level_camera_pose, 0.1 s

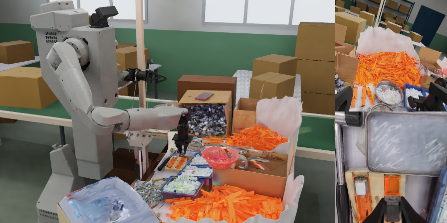R 82 824 1623, 2 99 10, 96 1 -29, 19. L -32 497 1944, 94 0 -35, -33 -34 -88, 89. Camera 886, 0 34 94, 100 0 0
R521706656502599510596501471019 L492624736594500465467466412089

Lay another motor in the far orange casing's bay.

R521707656503599511596500472013
